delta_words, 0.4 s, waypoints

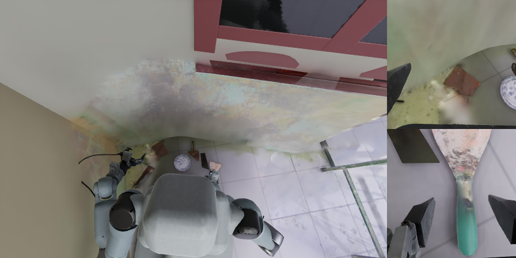R 144 1365 109, 10 94 33, 96 0 -29, 60. L -333 1075 245, 27 61 74, 94 -2 -33, 101. Camera 1433, 1 94 34, 100 -1 0

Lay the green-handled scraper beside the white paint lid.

R right 6 down 43 near 2 cw 1 open 1
